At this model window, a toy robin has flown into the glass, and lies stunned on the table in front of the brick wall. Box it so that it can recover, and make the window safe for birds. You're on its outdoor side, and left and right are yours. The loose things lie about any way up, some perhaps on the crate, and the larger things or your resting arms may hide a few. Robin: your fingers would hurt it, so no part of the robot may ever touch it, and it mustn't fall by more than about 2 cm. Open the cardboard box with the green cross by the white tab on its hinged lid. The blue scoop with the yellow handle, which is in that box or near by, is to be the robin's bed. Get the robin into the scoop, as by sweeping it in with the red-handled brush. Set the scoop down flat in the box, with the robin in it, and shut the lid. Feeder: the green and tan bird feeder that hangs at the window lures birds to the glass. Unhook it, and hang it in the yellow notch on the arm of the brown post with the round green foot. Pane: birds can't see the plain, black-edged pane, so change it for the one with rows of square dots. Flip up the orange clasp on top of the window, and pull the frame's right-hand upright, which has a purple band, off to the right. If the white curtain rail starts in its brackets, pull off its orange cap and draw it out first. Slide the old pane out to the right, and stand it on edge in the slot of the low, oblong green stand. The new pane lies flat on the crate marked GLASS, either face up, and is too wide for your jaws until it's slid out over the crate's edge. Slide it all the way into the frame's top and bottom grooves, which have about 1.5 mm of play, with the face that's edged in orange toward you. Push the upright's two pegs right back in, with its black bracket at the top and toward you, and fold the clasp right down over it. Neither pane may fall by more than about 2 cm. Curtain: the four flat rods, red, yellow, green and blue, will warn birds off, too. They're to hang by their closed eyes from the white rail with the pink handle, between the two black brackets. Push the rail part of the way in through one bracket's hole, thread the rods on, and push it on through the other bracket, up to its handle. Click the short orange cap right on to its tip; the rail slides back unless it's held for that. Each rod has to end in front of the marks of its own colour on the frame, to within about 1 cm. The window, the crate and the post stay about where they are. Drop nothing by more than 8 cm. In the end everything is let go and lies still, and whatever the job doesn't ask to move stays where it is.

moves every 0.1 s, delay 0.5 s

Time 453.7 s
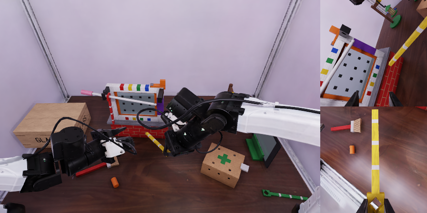C540 R504619336452586517580535549022 L474615351567523571522584451040

R497486493500497504490 L510490485505511509500
R497486493500497504490 L511487486505510508500
R498487494500498504490 L509486489504509505500
R499490496500498503490 L508491492503507505500
R500495498 L508495492502506505500
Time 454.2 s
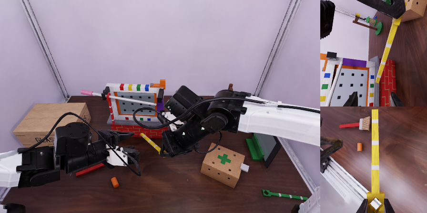C540 R502618334450585515578537550022 L479616345573534560495589454042

L509496492502506506500
R500503500 L509495493502505504500
R500503501 L506493495502504502500
R500503501 L505491496502503500500
R500503501 L505489497502502499500
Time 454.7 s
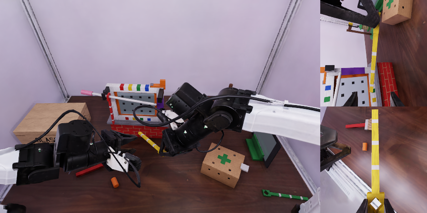C540 R502614333446583514575540552022 L481615342574540554483589458042

R500503501 L505488497502502498500
R500503501 L505488498501502498500
R500503501 L504488499
R500503501 L504488499
R500503501 L504489499501501497500
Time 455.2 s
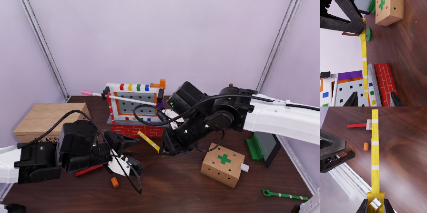C540 R502614333446583514575540553022 L482617340574543552476588460042

R500503501 L503490499
R500503501 L502494499
R500502501 L502495499
R500502501 L501495500
R500502501 L501496500
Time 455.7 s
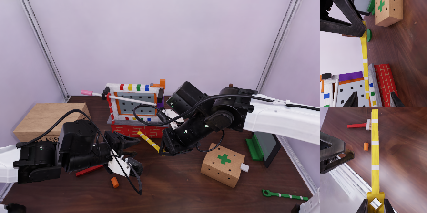C540 R502614333446583514575540553022 L482616340574543552476589460042

R500502501 L501497500
R500502500 L500497500
L500498500
L500498501
L500498501
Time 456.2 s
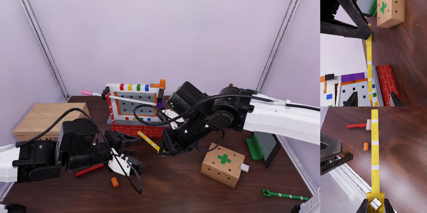C540 R502614333446583514575540553022 L483614340575542551477589461042

hold
hold
hold
hold
hold
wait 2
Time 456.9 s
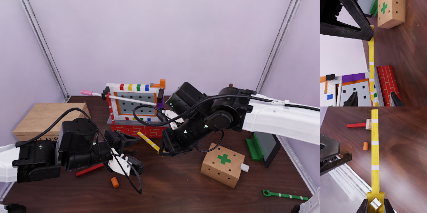C540 R502614333446583513575540552022 L483614339575542551477589461042

L508497510502499497500
L515494518503498494500
L516494519503498494500
L516502518502498497500
L514505516501499499500
L512506513
L511509510500500502500
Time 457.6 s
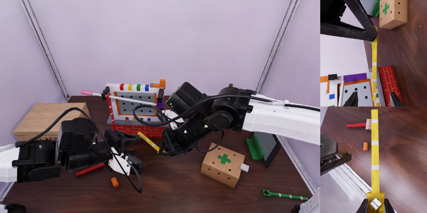C540 R502614333446583513575540552022 L485612340576539552480590462042

L510509507
L510508506
L509510505499501502500
L507511504499501503500
L507511503499501504500
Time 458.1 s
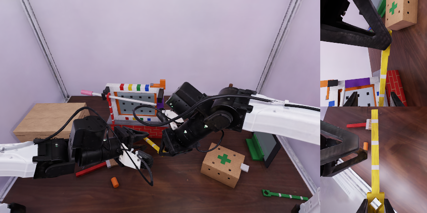C540 R502614333446583513575540552022 L490614345576537553482591463042

L507511503499501504500
L505510502499501503500
L503510502499500503500
L502508501
L502508502
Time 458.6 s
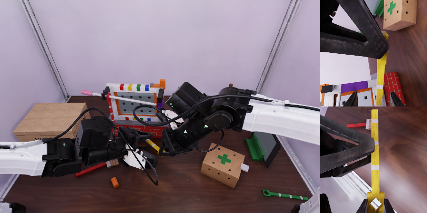C540 R502614333446583513575540552022 L493616346576538552481590462042

L501507503
L501507503
L501506502
L500504501
L500502500500500501460
L499501500500500501460
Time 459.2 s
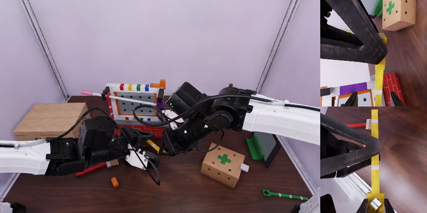C540 R502614333446583513575540552022 L493617346576539552480590462042

L499501500500500501476
L499501500500500501494
L499501500500500501494
L499501500500500501494
hold
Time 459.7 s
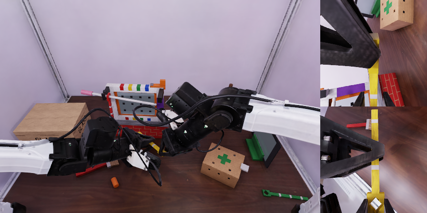C540 R502614333446583513575540552022 L494619346576540552478590461006

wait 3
R500500500500500500519
R500500500500500500519
R511496499499501497518
R522491499498502495500
R525480499499502497500 L501498500
R523466499500501500500 L501498500
R517459501502501504500
R514459502503501505500
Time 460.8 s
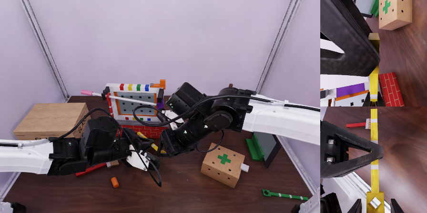C540 R502615332447584513575540552039 L494619346575542551476589462006

R506470507508496507500 L498497499495499491494
R499479513513491509500 L496494497491497484494
R501480522517489512500 L493493498488496479494
R503480526519487514500 L489492499487496477494
R507477529519487515500 L487487502488496475494
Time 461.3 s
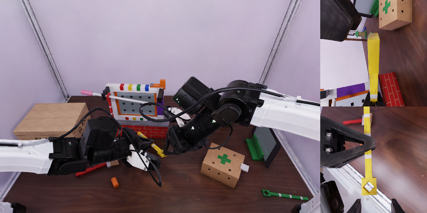C540 R508609332449585513577539550040 L494619346575541551477590462006

R506473529520487516500 L487486502489496474494
R506472529521487517500 L486485502489496473494
R505473528522486517500 L486484502490496473494
R504473528523487517495 L484486509491492474494
R503472529523487517495 L483489514491488475494
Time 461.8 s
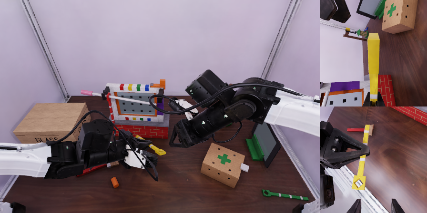C540 R512607339442579520570536561040 L491620347578535551493587451006

R500472528524488517495 L488491516493486476494
R498471528525488517500 L493494516494484477494
R495476527525488516500 L500492521496482477494
R492478527524488515500 L503488525497480477494
R490480525524489515500 L506489524498479478494
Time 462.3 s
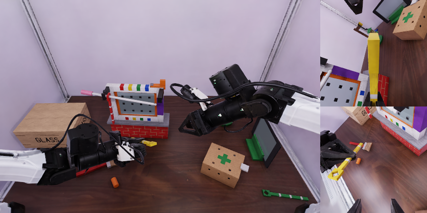C540 R518604350430565529559531574036 L486618349581522554519578440006

R488481524524489515500 L507488523498479478494
R487486522524489515500 L507490521498478478494
R488487522524489515500 L504495519498478478494
R489489521522490513500 L503501516497478479494
R490490519521491512500 L501506515497479480494
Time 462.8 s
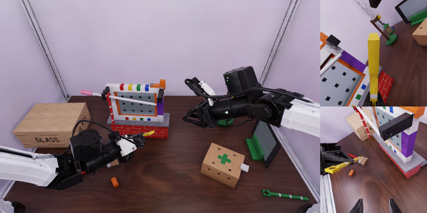C540 R520602361420548535549521584034 L486620357572512569545568442006

R490488515518492510500 L501508514496480481494
R491487510515493509500 L500509513496480481494
R491485506512494507500 L501511514495480483494
R492485503509494506500 L501515513494481485494
R494488501506495504500 L501513515494481485494
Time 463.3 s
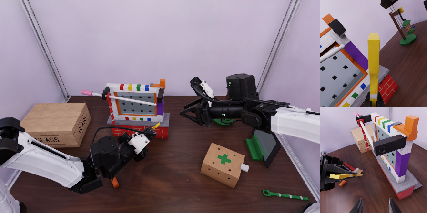C540 R518604368413533536541510591034 L491624363557504582566557451006

R496491501505496503500 L500511515494481485494
R497492501504497503500 L500508516494481484494
R498491502504498502500 L501508515495482485494
R498492502504498502500 L501509514495484487494
R498494502503498502500 L501510514496486490494
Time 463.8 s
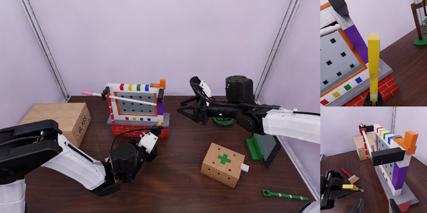C540 R516603372409523535536502593034 L494630368538502593583543465006

R499494502502499502500 L499510514496488494494
R499495501 L498509516497491496494
R500495501 L497505516497493499494
R500496500 L496502515498495500494
R500496500 L495502512498496502494
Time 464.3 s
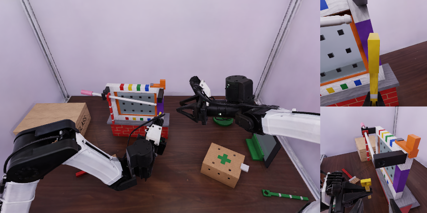C540 R515602371408521533534500594034 L497629376517501599596521483006

R500497501 L496501508498498502494
R500497501 L497500506
R500497501 L498497505499499501494
R500497500 L498496505
R500497500 L498493504
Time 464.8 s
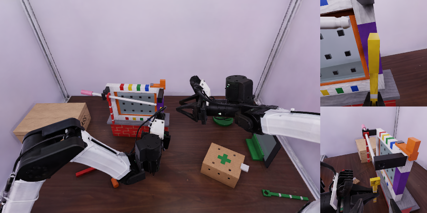C540 R515601372408520533534500594034 L498628380511501599598516489006

R500498500 L498491503501500499494
L499489502
L499488502
L498488502
L498489502
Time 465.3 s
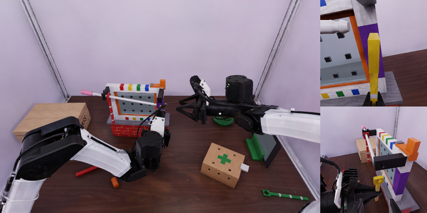C540 R515601372408520533534500594034 L498628381510502599598516490006

L498490502
L498490502
L498490502
L498490502
L498491502
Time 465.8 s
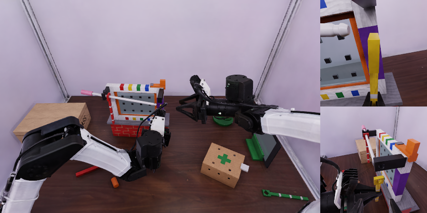C540 R515601372408519533534499594034 L498627382510501599598516490007

L499493501
L500497500
hold
L501503499
L501503499
L501502499
L501502499
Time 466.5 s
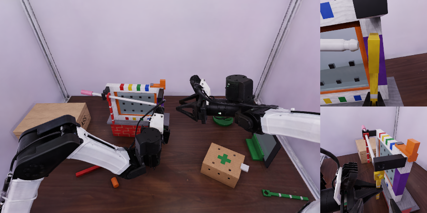C540 R515601372408519533534500594034 L497624382509500600599515491007

L501502499
L500502500
L500502500
L500502499
L500502499
L500502500
L500502500
L500502499
L500502499
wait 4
L497499501501501500494
L494497502
L495497501
L495495502
L496493502502500497494
L496492502502500497494
L496493502502500497494
L496494502
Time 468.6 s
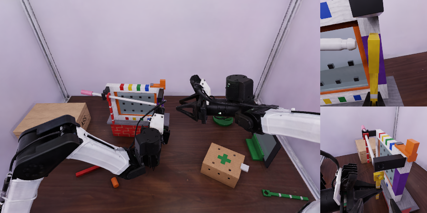C540 R515601372408519533534500594034 L497625382511501599598517489007

L492494501501497498494
L491494501501495498494
L492495500501495499494
L493496500500496499494
L493497500500496500494
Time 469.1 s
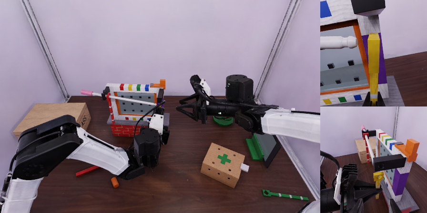C540 R515601372408519533534500594034 L497625382511500599598516489007

L494498500500497499494
L495498500500497500494
L496499500
L496499500
L496499500
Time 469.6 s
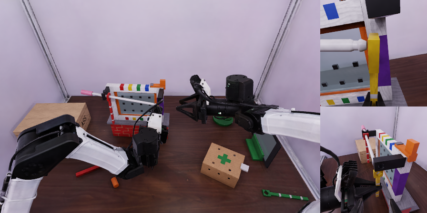C540 R515601372408519533534500594034 L496624383509499600598515491007

L497499500
L498498500500502499494
L499497500500505499494
L497497500500505500494
L495498502500503500494
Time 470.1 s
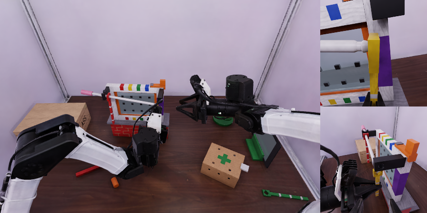C540 R515601372408519533534500594034 L495624383508499600599515492007

L495500501
hold
L502501499500503499494
L504500500500503499494
L504500500
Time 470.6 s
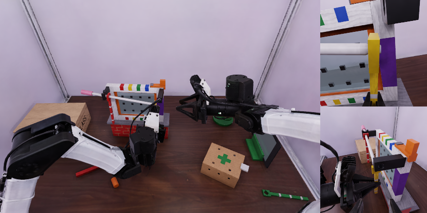C540 R515601372408519533534500594034 L492623383508499600598516492007

L504500500
L504500500
L504501500
L503501500
hold
hold
